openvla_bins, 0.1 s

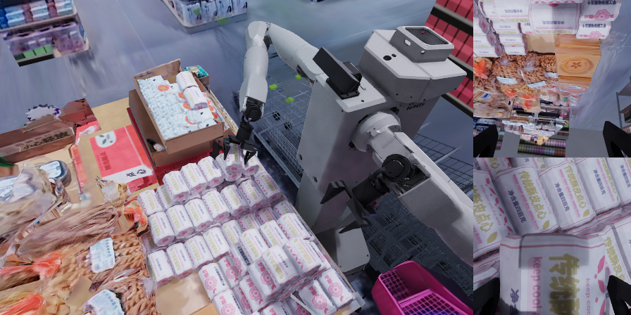R -6 8 1358, -31 91 29, -92 -21 -33, 89. L 262 157 877, -60 62 50, 39 77 -50, 89. Camera 1297, 1 -64 -77

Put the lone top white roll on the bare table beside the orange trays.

128 128 128 129 128 128 139 128 128 128 128 128 128 253
